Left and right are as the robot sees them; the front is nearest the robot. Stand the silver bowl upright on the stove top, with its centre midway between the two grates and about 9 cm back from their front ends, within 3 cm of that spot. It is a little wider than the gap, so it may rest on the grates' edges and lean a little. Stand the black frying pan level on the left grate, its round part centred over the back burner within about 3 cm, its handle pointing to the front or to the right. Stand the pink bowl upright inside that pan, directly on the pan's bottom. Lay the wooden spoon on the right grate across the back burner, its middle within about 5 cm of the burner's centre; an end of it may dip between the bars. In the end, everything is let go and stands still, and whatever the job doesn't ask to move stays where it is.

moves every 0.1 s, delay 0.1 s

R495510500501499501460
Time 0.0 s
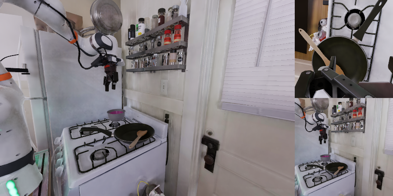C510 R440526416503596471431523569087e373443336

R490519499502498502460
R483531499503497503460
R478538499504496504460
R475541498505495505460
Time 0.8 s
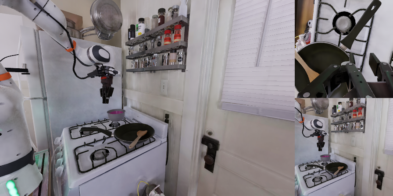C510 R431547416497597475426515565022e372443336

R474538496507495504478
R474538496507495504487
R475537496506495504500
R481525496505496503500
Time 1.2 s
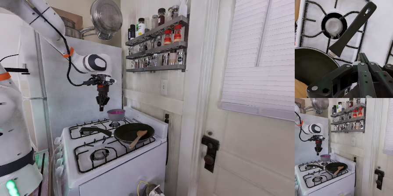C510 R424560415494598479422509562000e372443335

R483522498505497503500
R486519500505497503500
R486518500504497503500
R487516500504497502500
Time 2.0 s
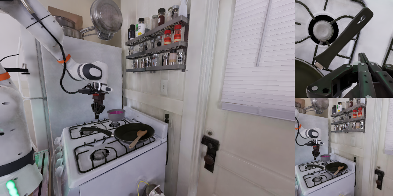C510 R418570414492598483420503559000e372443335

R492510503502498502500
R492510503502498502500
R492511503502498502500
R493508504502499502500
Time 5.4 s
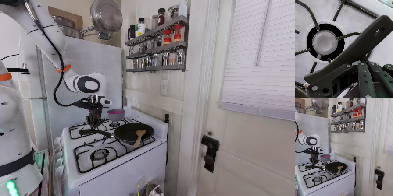C510 R417586400488598482410497544000e375443337

R509495489499499497500
R509495490499499497500
R509495491499499497500
R507495492
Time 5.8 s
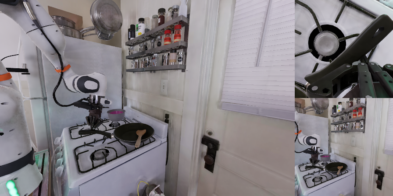C510 R418586399489598482410498543000e375443336

R504496495
R502497497
R500498498
hold
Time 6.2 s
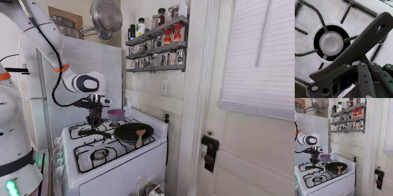C510 R420585398492598482409500543000e373443335

hold
hold
hold
hold
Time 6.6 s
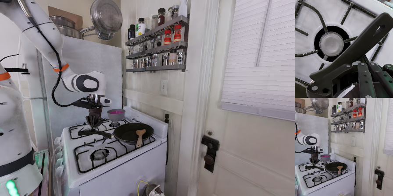C510 R419585398491598482409500543000e373443334

hold
hold
hold
R499495511500499499540
R497490520500497498540
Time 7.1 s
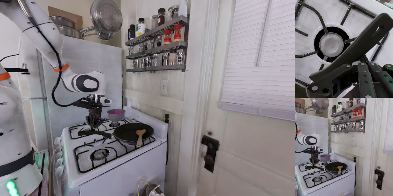C510 R419585397491598481410500543001e373443334

R495484532501495497540
R492480540501493497540
R490479544501492496540
R490480546501492496540
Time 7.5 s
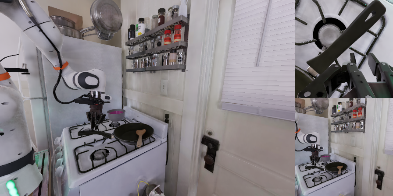C510 R419580405495598482408502538032e372443335

R490483547501492496540
R490487548501492497540
R489491550501492497534
R489494551500492498526
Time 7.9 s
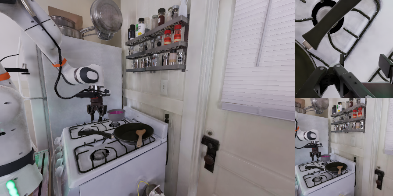C510 R417573417502599484405507531065e372443336

R488498553500492498517
R488500554500492498509
R487503554500492498500
R487504555500492498500
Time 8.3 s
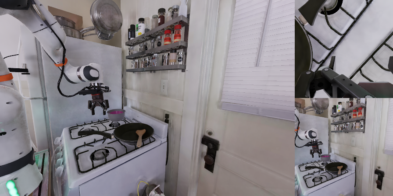C510 R416570430508599486403511523087e375443342

R486505555500492498500
R486505556501492498500
R486506556501492498500
R485506556501492499500
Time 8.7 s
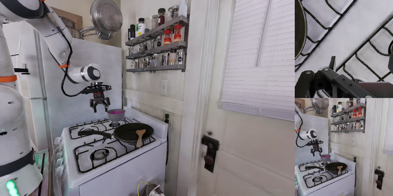C510 R414569443514598488402516516087e380445350

R485506556500492499500
R484505556500492499500
R484506556500492498500
R483506556501492498500
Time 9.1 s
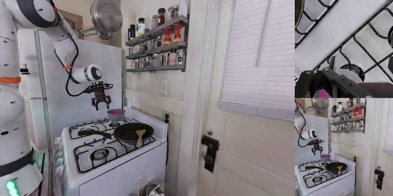C510 R413569457518598490402519508087e385447359

R483506556501492498500
R483506554501492499500
R485507543500494500500
R485507539500495500500
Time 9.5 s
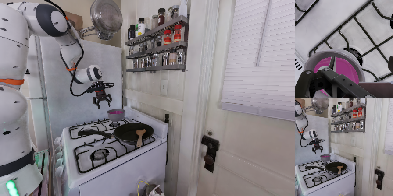C510 R411568470523597493403523501087e389451367

R486507535500495500500
R485506533500495500500
R485506530500496500500
R486506523500497501500
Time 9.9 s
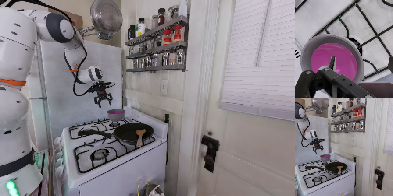C510 R410568479526597495403525497087e391454372

R486507521500497501500
R487507519500497501500
R487506519500497501500
R487506518500497501500
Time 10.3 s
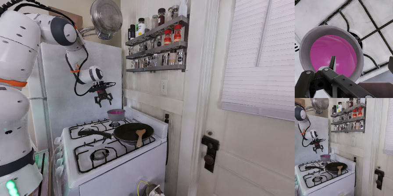C510 R409568482526596495404526495087e391456375

R487506518500497500500
R487506518500497500500
R487507515
R487507512
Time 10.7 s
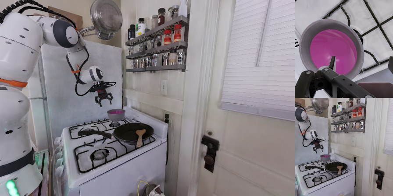C510 R409568485528596496404527494087e392457377

R488507510
R488507509
R488506508
R490506507
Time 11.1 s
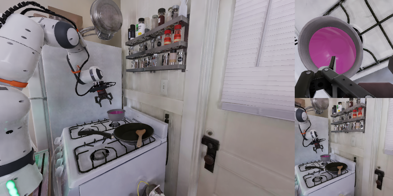C510 R408569486527596496404527493087e392458378

R493504505
R498502503
hold
hold
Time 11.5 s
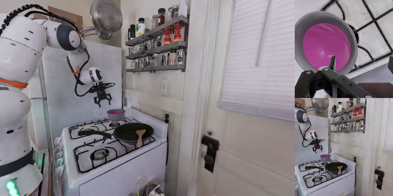C510 R406570488526596496404526492087e392459380

R501499499
R501499498
R500499498
R500499498
R500499498
R500499498
R500499498
R500499498
R502509500
R504520502
R506532503
R507540505
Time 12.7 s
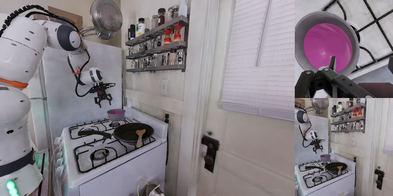C510 R407572487527596495404527492087e393460381

R504535507
R502532507
R501527507
R501523507503500501500
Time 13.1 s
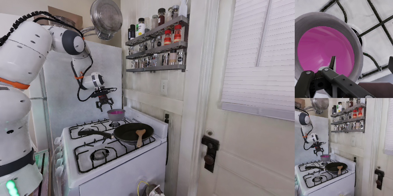C510 R410581487527596494404527492087e395463384

R501520506503500501500
R501518506
R500517505
R499516505
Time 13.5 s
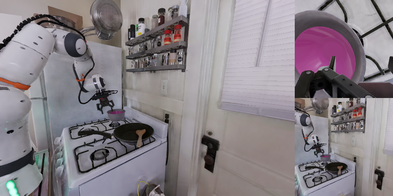C510 R411586487527596494404527492087e396465386

R499515505
R499515505
R499514505
R498511505
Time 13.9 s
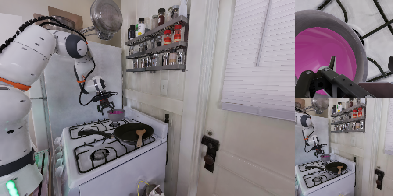C510 R412589487527596494404527492087e396466387

R498508505
R497506505
R497505505
R497505505
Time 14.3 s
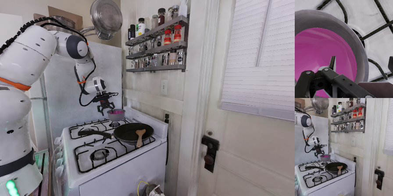C510 R412590487527596494404526492087e397466387

R497505505
R497505503
R498504502
R499502500
